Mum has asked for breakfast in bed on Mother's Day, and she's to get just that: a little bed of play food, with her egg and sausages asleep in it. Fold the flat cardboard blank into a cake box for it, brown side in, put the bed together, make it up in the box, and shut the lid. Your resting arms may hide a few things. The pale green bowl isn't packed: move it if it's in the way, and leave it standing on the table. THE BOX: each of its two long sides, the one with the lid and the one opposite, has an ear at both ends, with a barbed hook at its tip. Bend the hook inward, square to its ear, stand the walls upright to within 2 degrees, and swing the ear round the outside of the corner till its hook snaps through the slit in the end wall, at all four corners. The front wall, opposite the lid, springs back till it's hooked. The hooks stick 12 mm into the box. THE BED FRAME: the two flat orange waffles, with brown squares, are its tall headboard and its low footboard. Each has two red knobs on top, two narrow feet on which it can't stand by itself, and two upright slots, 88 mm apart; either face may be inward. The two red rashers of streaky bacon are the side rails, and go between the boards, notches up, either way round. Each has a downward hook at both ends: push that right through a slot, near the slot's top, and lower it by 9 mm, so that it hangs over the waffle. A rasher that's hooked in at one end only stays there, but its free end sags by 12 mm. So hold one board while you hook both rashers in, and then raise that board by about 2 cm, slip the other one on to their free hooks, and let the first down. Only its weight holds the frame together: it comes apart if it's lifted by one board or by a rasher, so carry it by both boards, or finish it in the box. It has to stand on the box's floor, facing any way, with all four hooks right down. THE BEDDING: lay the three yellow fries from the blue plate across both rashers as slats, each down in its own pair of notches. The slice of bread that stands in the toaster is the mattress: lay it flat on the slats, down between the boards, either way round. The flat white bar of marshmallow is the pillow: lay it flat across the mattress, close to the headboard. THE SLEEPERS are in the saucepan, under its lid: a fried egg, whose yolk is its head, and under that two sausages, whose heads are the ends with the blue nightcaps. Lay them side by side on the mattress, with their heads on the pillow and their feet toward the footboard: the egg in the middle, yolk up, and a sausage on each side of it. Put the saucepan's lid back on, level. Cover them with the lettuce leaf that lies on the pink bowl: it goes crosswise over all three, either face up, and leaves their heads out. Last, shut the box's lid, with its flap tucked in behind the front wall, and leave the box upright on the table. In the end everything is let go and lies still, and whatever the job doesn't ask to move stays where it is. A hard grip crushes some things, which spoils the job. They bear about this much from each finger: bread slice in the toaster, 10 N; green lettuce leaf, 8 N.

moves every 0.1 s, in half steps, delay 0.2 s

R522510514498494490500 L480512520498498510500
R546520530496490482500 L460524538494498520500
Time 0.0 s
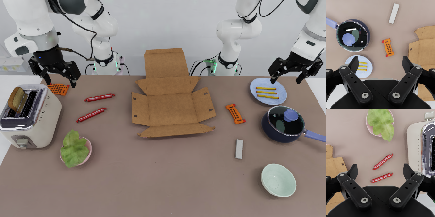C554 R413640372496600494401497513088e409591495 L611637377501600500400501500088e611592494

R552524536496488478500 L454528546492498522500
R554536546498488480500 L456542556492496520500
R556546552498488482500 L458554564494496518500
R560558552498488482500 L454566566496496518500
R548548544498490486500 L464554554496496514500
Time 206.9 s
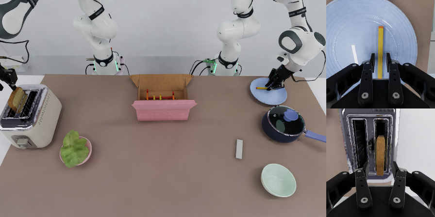C554 R345662388497600499400497496048e399591497 L654722447477597503501498600026e615591529

L492496498
L494494498498500500474
L494494498498500500474
L496494498498500500475
L498496500500500500491
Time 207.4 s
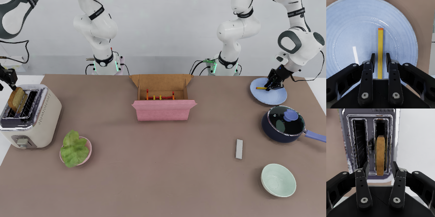C554 R345662388497600499400497496048e399591497 L653722447475597501502500600010e615592530

L500498500500498500492
L500500502502498500492
L500502502502498500492
hold
hold
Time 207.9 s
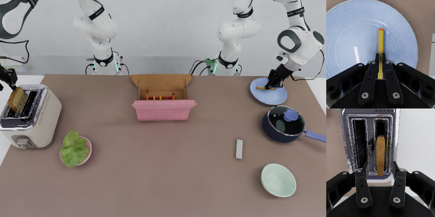C554 R345662388497600499400497496048e399591497 L653722447475597500502500600009e615592532

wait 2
L502472500
L502444500
L486414488506512502492
L472394474512524502492
L454404462514532500492
L442424454514534498492
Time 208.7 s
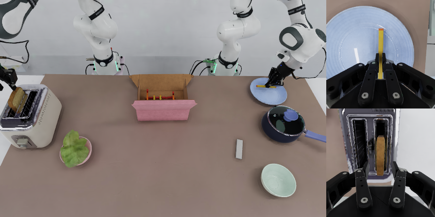C554 R345662388497600499400497496048e399591497 L651716446473596502503499600009e614592534

L434444450514534498492
L452466464512524498492
L448474464512522500492
L444478464512524500492
L432478458512526500492
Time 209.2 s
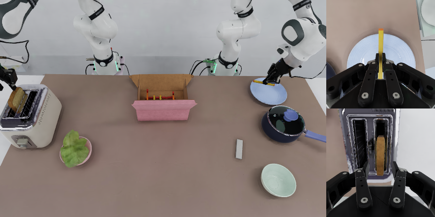C554 R345662388497600499400497496048e399591497 L639703439475596512523494597009e614593535

L446484464510522500492
L442486464510522498492
L436488464510524498492
L424486462510526500492
L440490466510520500492
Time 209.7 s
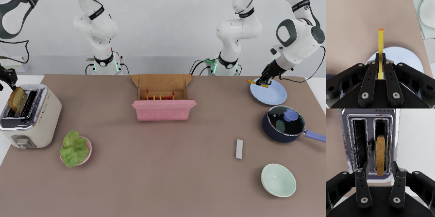C554 R345662388497600499400497496048e399591497 L626699434477596517537492593009e615592532

L438490468508522498492
L432492468508522498492
L418490466508526500492
L434492472508520500492
L432494472508522498492
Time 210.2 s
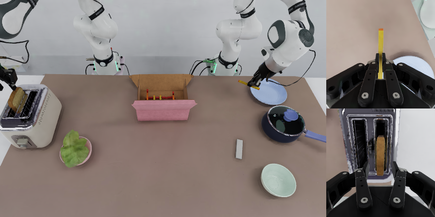C554 R345662388497600499400497496048e399591497 L612697430480596521549492587009e615591528

L428494470508522498492
L416492468506526500492
L432494472506520500492
L430496474506522500492
L424496474506524500492
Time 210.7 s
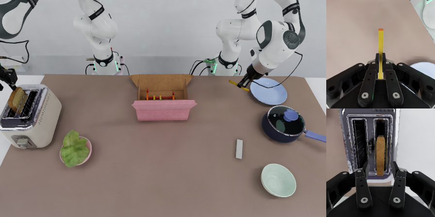C554 R345662388497600499400497496048e399591497 L600695426483596523559491580009e615591525

L412496472506526500492
L428498476506522498492
L426498476506524498492
L422498474506524500492
L410496474506526500492
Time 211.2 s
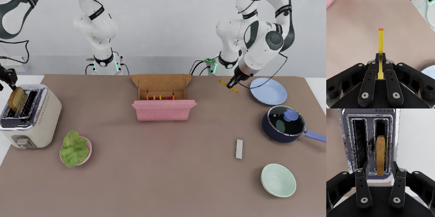C554 R345662388497600499400497496048e399591497 L585694423487596524570492571009e613590519

L426498476506522500492
L422500478506524500492
L418500476506526502492
L406500476506528502492
L424500480506524502492
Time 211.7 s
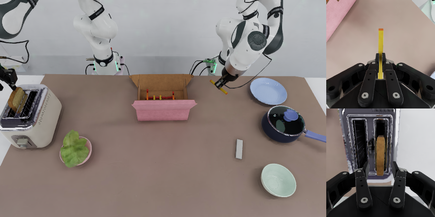C554 R345662388497600499400497496048e399591497 L571692421489596525578492563009e610590514

L420502480506526502492
L416502480506526502492
L406500478506530502492
L422502482506524502492
L418504480506526502492
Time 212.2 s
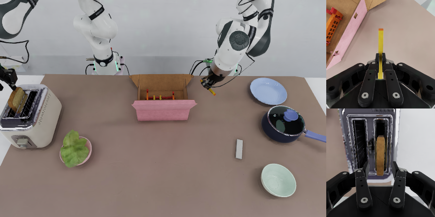C554 R345662388497600499400497496048e399591497 L556691419492596525585494552009e607590508

L414504480504528502492
L404502480504530504492
L422504484504526502492
L418504484504526502492
L416506482504528502492
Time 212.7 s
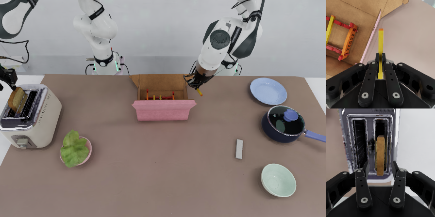C554 R345662388497600499400497496048e399591497 L541689418494597524591496540009e603591502

L406504480504532502492
L424506482504526502492
L420510480502528500492
L418512480502532500492
L408510478500536500492
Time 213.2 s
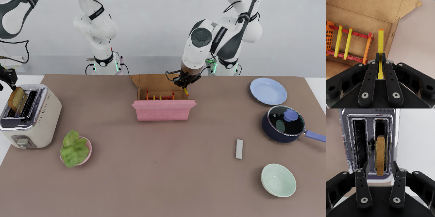C554 R345662388497600499400497496048e399591497 L528688417494597524595499530009e598592496

L428512478500530498492
L436536478500532498492
L442560476502534498492
L454562476502530496492
L466580476500522496492
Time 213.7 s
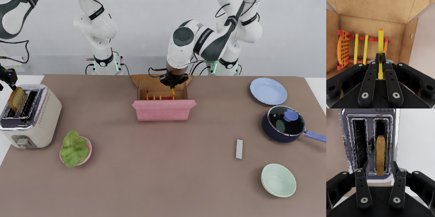C554 R345662388497600499400497496048e399591497 L513689417495597524599502513009e593596489

L478590476500516498492
L486592478498512498492
L494572482498510498492
L498566486498510498492
L500560490498510498492
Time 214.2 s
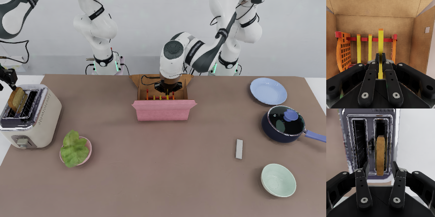C554 R345662388497600499400497496048e399591497 L509701415497597525600501507009e589599483

L502556492498510498492
L502556492498508496492
L502552492498508496492
L500548492498508498492
L498546492498508498492
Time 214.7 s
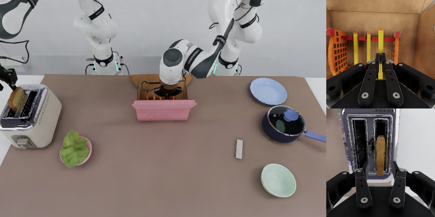C554 R345662388497600499400497496048e399591497 L509707414497597526600501507009e587600481

L500546492498508498492
L500546494498508498492
L500540494498510498492
L500534494498510498492
L500530492498510498492
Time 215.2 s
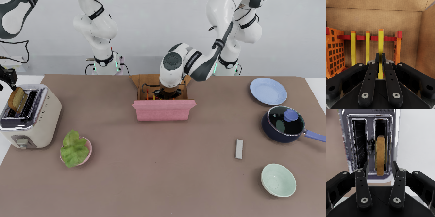C554 R345662388497600499400497496048e399591497 L509711414497597525600501507009e587601480

L500526492498508498492
L500526492498508498492
L500524494498508498492
L498518496
L500508496
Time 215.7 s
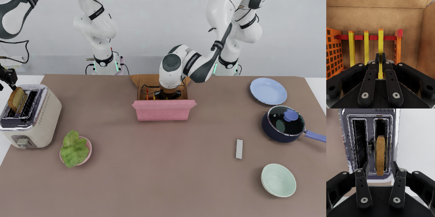C554 R345662388497600499400497496048e399591497 L509713414498597525600501505009e586602479

hold
L500494496
L500492496
L500492498
L498494498
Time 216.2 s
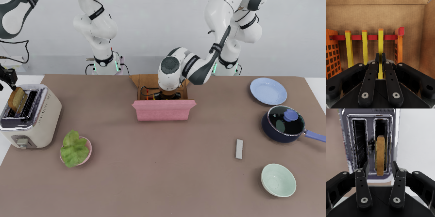C554 R345662388497600499400497496048e399591497 L509716414499597525600500503009e585602478

L500494500
L500496502
hold
L502498502
L502498502
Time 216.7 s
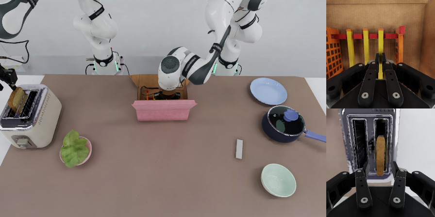C554 R345662388497600499400497496048e399591497 L509715413499597524600501503009e586602478

L502498502
L502498502
L502498502
L504498502
L502498502
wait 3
L504508500
L506516498500498500492
L504516498
L504516500
L502516500
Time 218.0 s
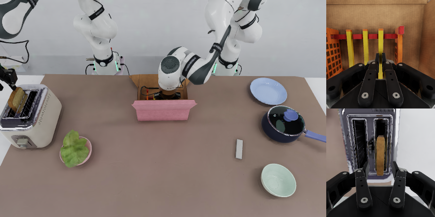C554 R345662388497600499400497496048e399591497 L509715413499597524600500503009e586602478

L502516502
L502516502
L502516502
L500514500
L498512498
L496508496498498500514
L496506496498498500510
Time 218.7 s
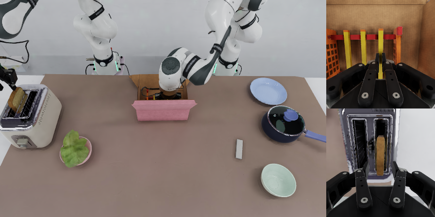C554 R345662388497600499400497496048e399591497 L510716414499597525600500503008e586603477

L496506496500498500510
L498504498
hold
L498496498
L498494498
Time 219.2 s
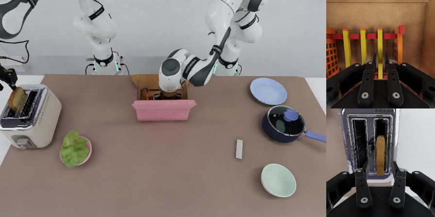C554 R345662388497600499400497496048e399591497 L510718413499597525600500504018e585603477

L498494498
L498494498
L498494498
L498494500
L500466500
L502438502
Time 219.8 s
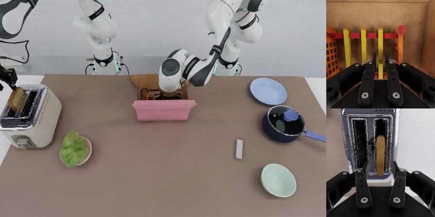C554 R345662388497600499400497496048e399591497 L509717413499597525600500504018e586603477

L504396504
L506362508
L534356502498492498500
L560364494496482498500
L584404488498476496500
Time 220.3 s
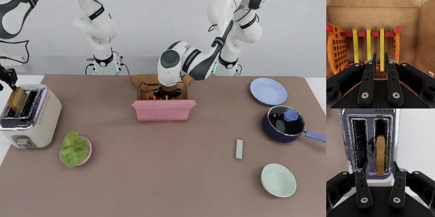C554 R345662388497600499400497496048e399591497 L509701411499597524600500505018e588600480

L598438486498476496500
L600466486500476496500
L576488500502484496500
L576496504502484496500
L580496504502484496500
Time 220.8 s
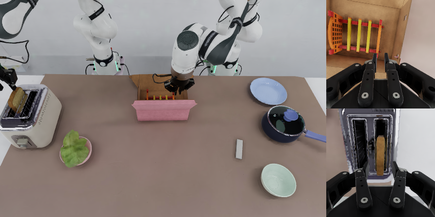C554 R345662388497600499400497496048e399591497 L522687405498598520598498518018e594596487

L592494500500482496500
L578492504500486496500
L584492504500486496500
L588492504500484496500
L598494502500482494500
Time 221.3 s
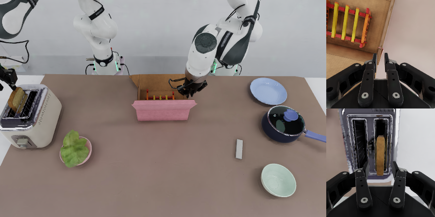C554 R345662388497600499400497496048e399591497 L535686401498598519596496529018e597595489

L580496508500486496500
L580496508500486496540
L584496506500486496540
L594496502498484496540
L576496506498488496540
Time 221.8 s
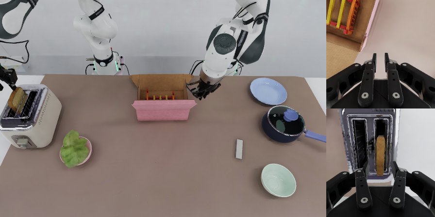C554 R345662388497600499400497496048e399591497 L551684397498598518592494540032e601593492

L578498506498486498540
L580498506498486498532
L592498502498484496519
L574500504498486498507
L574500504498486498500
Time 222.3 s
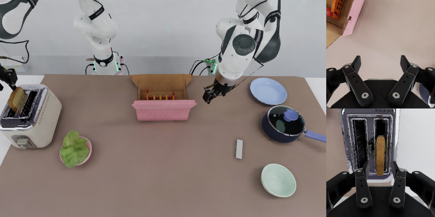C554 R345662388497600499400497496048e399591497 L564683394499599517588493548084e604592494

L578500504496486498500
L588500500496484498500
L570500504496488498500
L572500502494486500500
L576500502494486498500
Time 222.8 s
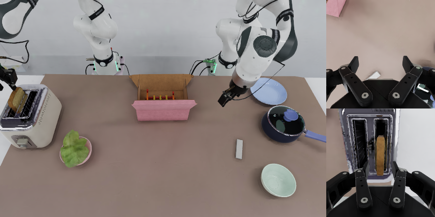C554 R345662388497600499400497496048e399591497 L581683391499599516581491558088e607592495

L586502498494484498500
L568502504494488500500
L570502502494486500500
L574502502494486500500
L586502500494484498500
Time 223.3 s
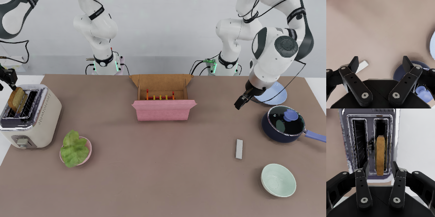C554 R345662388497600499400497496048e399591497 L594682388499599514576492565088e609592496

L568502504494488498500
L568502504494488500500
L572502504492488500500
L584502502492486500500
L566504506494488500500
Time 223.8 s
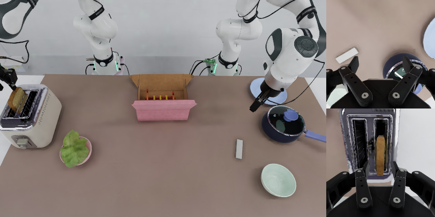C554 R345662388497600499400497496048e399591497 L609682385499599511568493573088e611592496

L568504506494488500500
L572506504494488498500
L582506500492486498500
L566506504494490500500
L568512502494488500500
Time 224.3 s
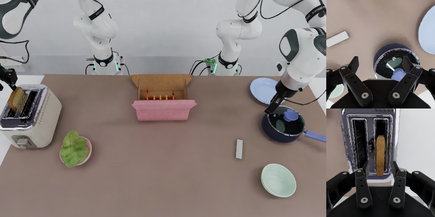C554 R345662388497600499400497496048e399591497 L625681383500600507560494580088e613592496

L572516500494488500500
L578518496494486500500
L566520498494490500500
L556526496496490500500
L544530496496492500500
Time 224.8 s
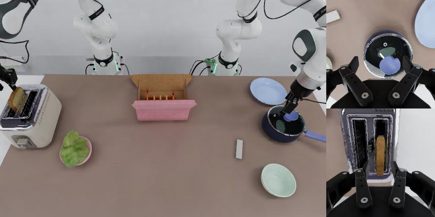C554 R345662388497600499400497496048e399591497 L638681382500600504553497585088e615592496

L536534496498492500500
L532532498498494500500
L526530498498494502500
L520526500498494502500
L516522500498494502500
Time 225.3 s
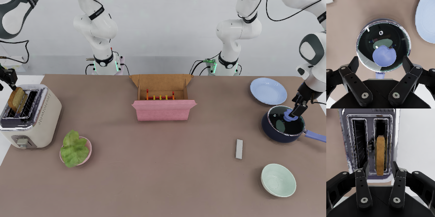C554 R345662388497600499400497496048e399591497 L646685381500600502547498588088e616592494

L514520500496494502500
L514520500496494502500
L514522502498494502500
L508520504
L504518504
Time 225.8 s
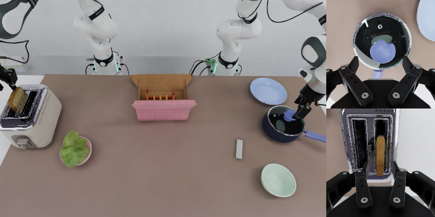C554 R345662388497600499400497496048e399591497 L650687381501600501544498590088e616593492

L500514502
L498512502
L498512502
L498512502
L498510502
L496508502
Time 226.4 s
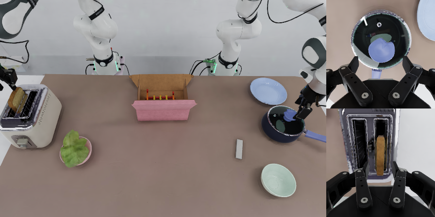C554 R345662388497600499400497496048e399591497 L651688381501600501543498590088e617593492

L496504502
L494500500
L496498500
hold
hold
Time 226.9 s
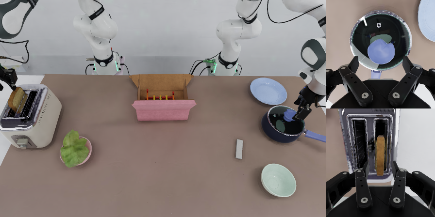C554 R345662388497600499400497496048e399591497 L651689381500600501543499590088e617593492

hold
hold
R500522500 L500522502498498500500
R500542500 L500546506498494500500
R500562500 L500554506500494500500
R500576500 L498552506
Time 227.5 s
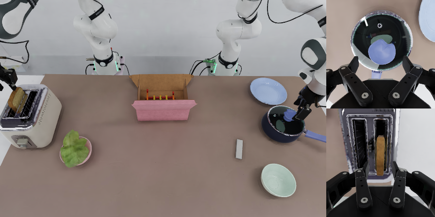C554 R345663388498600500400498496048e399591496 L651691381500600500542500591088e617593492

R500570500 L498534502
R502554502 L500518498
R502532504 L500508498
R502516504 L500504498
R502510504 L500502498
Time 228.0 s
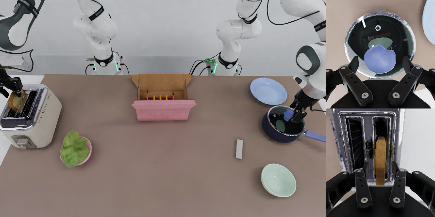C554 R345673388498600501400498495048e398591495 L651697382500600500541500591088e617593491

R502508504 L500502498
R502508504 L500502498
R502506506
R504502508 L500502498500500500460
R504498508 L500502498500500500460
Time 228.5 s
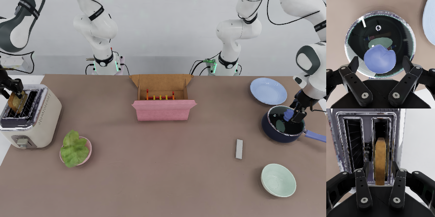C554 R344675387497600500400497495048e398591495 L651697382500600500540500592088e617593491

R504494508 L500502498500500500460
R502492506 L500502498500500500460
R502494504 L500502498500500500460
L500502498500500500460
L500502498500500500460
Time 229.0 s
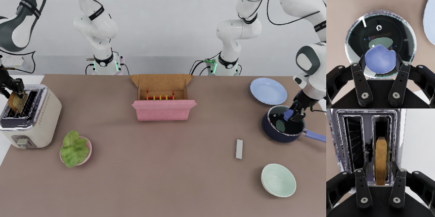C554 R345675388497600499400497496048e399591496 L651697382500600500540500592061e617593491

hold
R500502496
R500502496
R500502496
R500502496500500500466 L500472498
R500502496500500500466 L500444498
R500484496500500500467 L472434508498506500490
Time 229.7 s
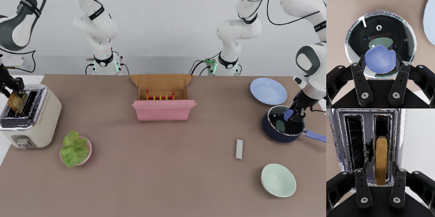C554 R345675389497600499400497496048e399591497 L651697382500600500540500592061e617593491

R500464496500500500482 L444428518498512500490
R500450496 L424430530498518500490
R500424500 L410446540498518502490
R500404502 L406462550500518500490
R502390504 L406478558500518500490
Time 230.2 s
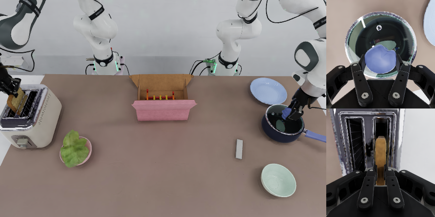C554 R345671388497600498400497495014e399591497 L643691380499600499545502589061e616592494

R502410504 L428482554500514500490
R506414504 L430482552500512498490
R512418502504500500500 L428480550498512498490
R516410502506502502500 L418480550496514496490
R514426502 L434478544496512496490
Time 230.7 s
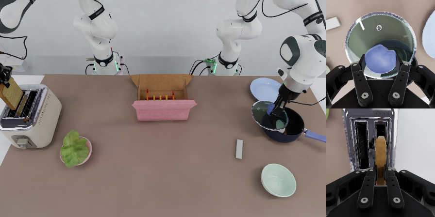C554 R345655388497600498400497496014e400591498 L627692386498600501553501585061e613591500

R536442500508502508500 L434482544494514494490
R556456500510502512500 L434486546494516492490
R576462502512500518500 L426490548494518490490
R564468504510500514500 L444488542494514490490
R566474506510500514500 L454506540494514492490
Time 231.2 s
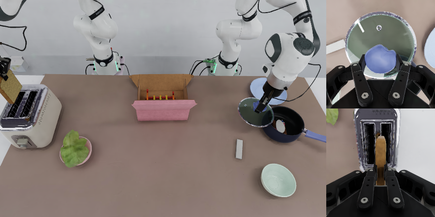C554 R352646387494600500400494497014e401590498 L614693391498600501559501581061e612590505

R568480510510500514500 L464524538496514494490
R576486510512502516500 L466540540496516496490
R562488510510500514500 L474530534496514496490
R566492510510500514500 L480540528498514496490
R570494512510500514500 L486550522498516498490
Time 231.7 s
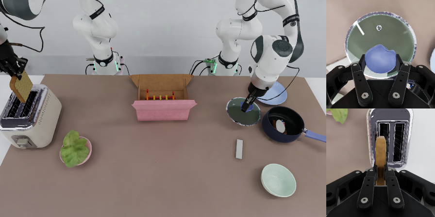C554 R369643386486599504401486497014e404590499 L602701396499600501565500576061e611590506

R578496514510500514500 L488564518498518498490
R562496514508500512500 L492552514500516498490
R564498514508500514500 L494528508500512498490
R566500516508500516500 L496504502498510500490
R576502516508500516500 L498486500496508500490
